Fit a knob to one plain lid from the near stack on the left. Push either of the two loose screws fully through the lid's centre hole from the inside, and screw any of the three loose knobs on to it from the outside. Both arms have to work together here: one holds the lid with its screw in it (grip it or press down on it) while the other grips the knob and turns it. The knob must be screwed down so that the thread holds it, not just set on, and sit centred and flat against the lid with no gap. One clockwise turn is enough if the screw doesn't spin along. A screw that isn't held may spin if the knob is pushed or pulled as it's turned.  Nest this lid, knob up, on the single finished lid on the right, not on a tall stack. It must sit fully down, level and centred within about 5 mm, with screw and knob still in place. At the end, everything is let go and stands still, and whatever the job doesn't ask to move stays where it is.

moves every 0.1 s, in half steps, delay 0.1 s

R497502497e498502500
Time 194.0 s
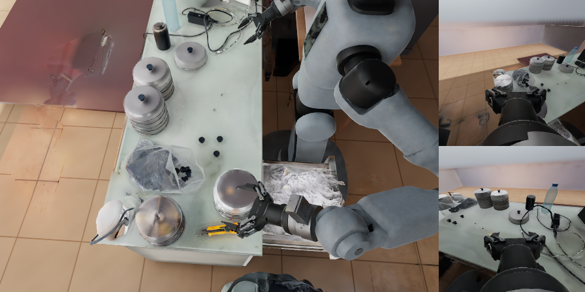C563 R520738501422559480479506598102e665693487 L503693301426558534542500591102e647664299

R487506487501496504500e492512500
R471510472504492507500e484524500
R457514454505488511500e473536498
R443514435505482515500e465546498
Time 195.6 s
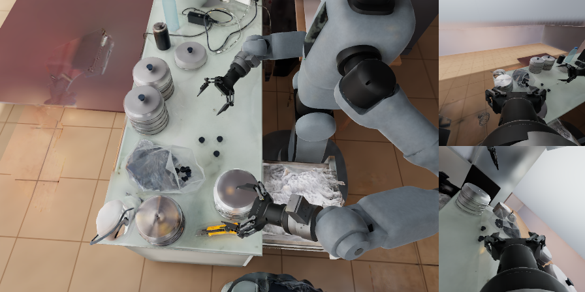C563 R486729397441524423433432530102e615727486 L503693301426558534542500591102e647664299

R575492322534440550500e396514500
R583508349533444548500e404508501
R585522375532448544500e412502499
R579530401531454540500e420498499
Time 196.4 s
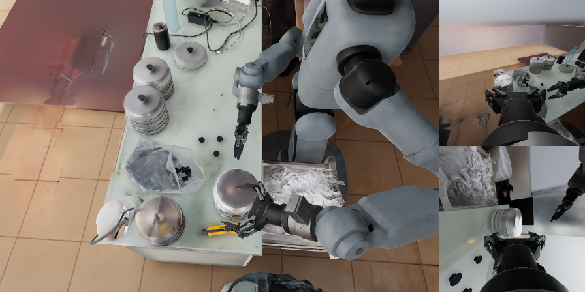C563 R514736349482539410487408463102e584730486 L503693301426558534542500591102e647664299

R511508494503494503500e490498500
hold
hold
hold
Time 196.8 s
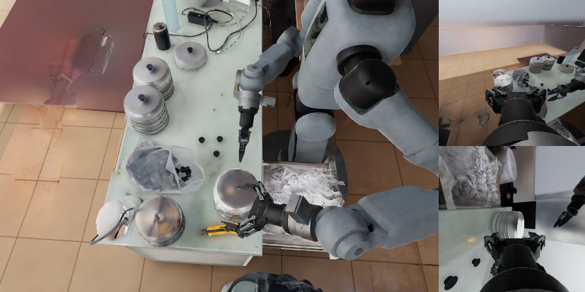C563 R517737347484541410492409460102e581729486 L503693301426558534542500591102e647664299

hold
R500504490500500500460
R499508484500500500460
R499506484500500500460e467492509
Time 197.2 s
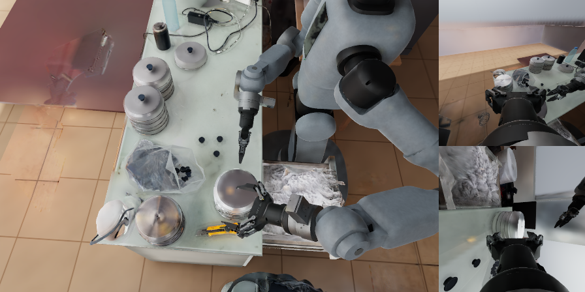C563 R517738346484541410492409460084e580729486 L503693301426558534542500591102e647664299

R497504488500500500474e463490516
R498506490502498502486
R500506490500500500494
R497504488
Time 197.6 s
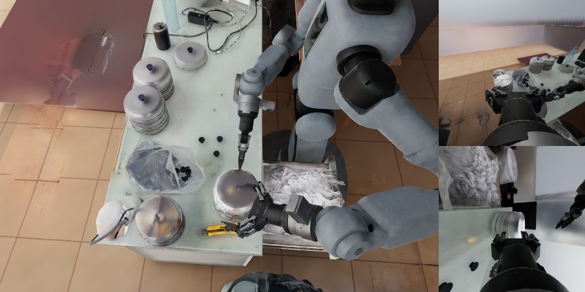C563 R517739344485541410492409459050e576728487 L503693301426558534542500591102e647664299

R498504490e474492510
R500504490e466488514
R500504498
hold
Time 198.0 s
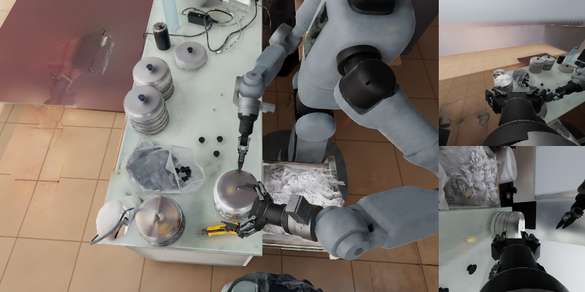C563 R516739342484541410492409460049e572727488 L503693301426558534542500591102e647664299

hold
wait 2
R498498498500500500494
R498496498500500500494
R500496500500500500489
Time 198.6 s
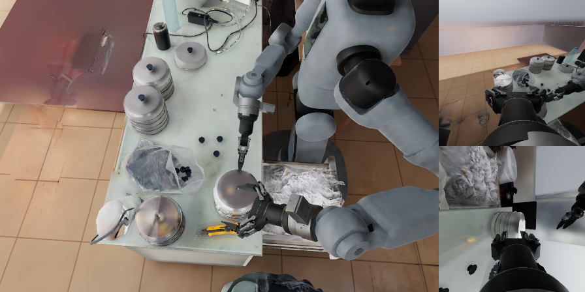C563 R516740342485541410492409460046e571727489 L503693301426558534542500591102e647664299

R500496500500500500492e478490511
R500496500500500500460e478490511
R500496500500498502460
R502498500500500500460
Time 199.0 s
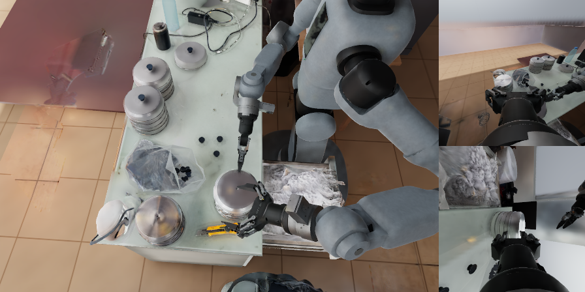C563 R516739342485541410492409459044e569726490 L503693301426558534542500591102e647664299

R500498500
hold
R500488498
R500478498
R500458498
R498444500e468488503
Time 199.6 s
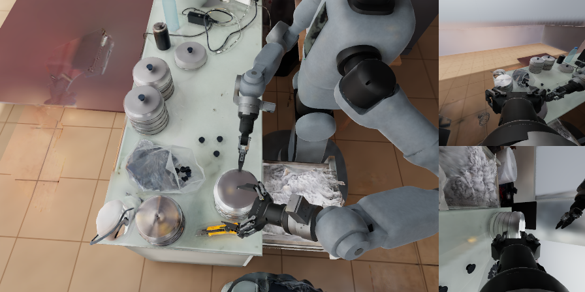C563 R517737342485542411491409459044e568725490 L503693301426558534542500591102e647664299

R509414521e466482522
R522400542
R534396560
R539402573
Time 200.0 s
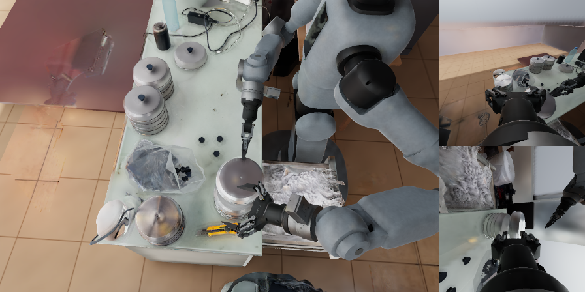C563 R519721348485542411491409459043e564723494 L503693301426558534542500591102e647664299

R525442548
R507476515
hold
hold
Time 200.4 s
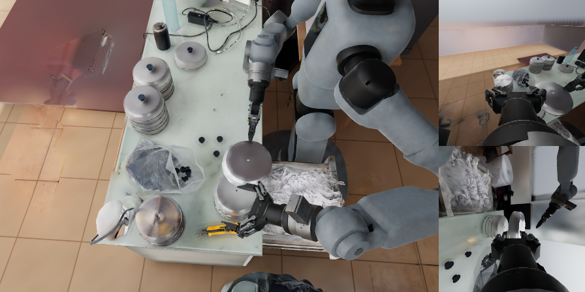C563 R523711355485541410492409460043e566721499 L503693301426558534542500591102e647664299

hold
R498502502e502500502
R494500510496504493490e511502506
R488498519492508481490e527506510
R482496529488514474490e542508515
R474496541484518467490e556508521
R469498554481522461490e569508526
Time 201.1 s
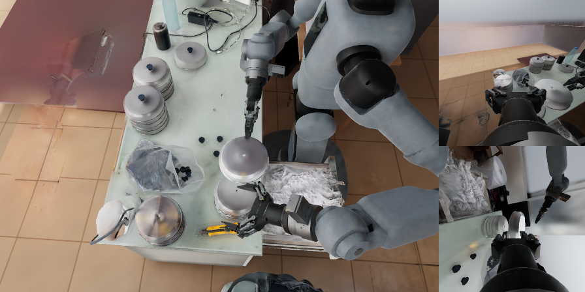C563 R521711360484538409476409466043e571722502 L503693301426558534542500591102e647664299

R459500566478526458490e580504529
R456502579475530452490e589500532
R451506595475534450490e596494534
R450512609475536450490e600488535
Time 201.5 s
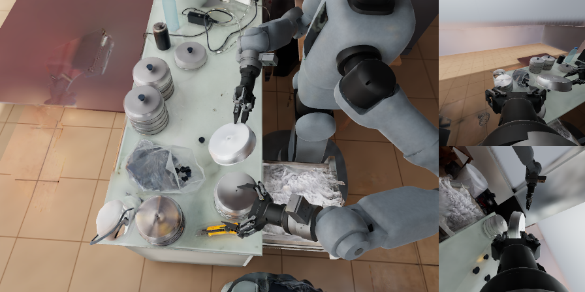C563 R514710373478528407443419489043e587723507 L503693301426558534542500591102e647664299

R453516621477538450490e602480537
R455520631477540450490e602470537
R459520640477540452490e600462537
R465524647478540454490e596454538
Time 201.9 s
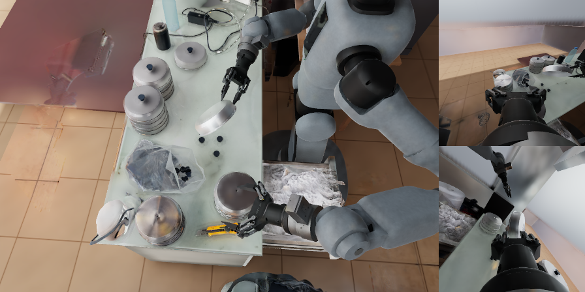C563 R504713398463522410419446521043e607718515 L503693301426558534542500591102e647664299

R471524650480538455490e590446538
R481522647483536459490e584440537
R486516642486536462490e578436536
R494512632486534466490e569432534
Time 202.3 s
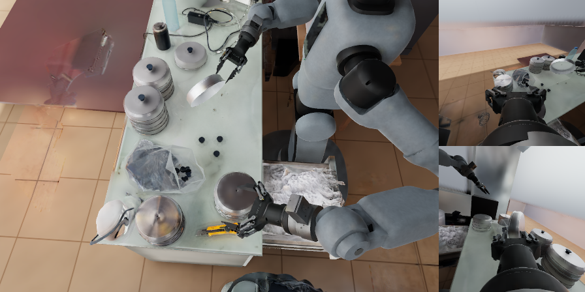C563 R499716427447523419416478549043e624707522 L503693301426558534542500591102e647664299

R500504623487530468490e558432532
R504502610490526472490e548434530
R503496596491522475490e537438529
R505492579491518479490e530442526
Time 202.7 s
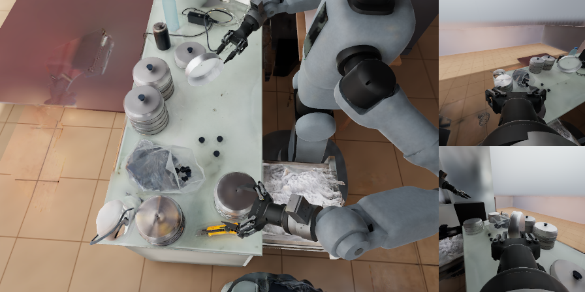C563 R499716451437528428426503567043e635694528 L503693301426558534542500591102e647664299

R504490567492514483490e523448522
R505492552495512485490e518454518
R503494542495510489490e512464516
R504492528496506493490e508474510
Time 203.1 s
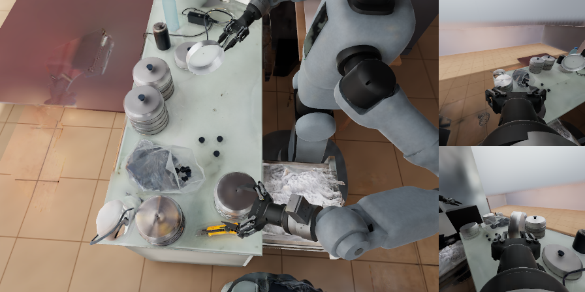C563 R499714463433532433434516573043e639685533 L503693301426558534542500591102e647664299

R501496516499504494490e504484507
R499500506e501494504
hold
hold
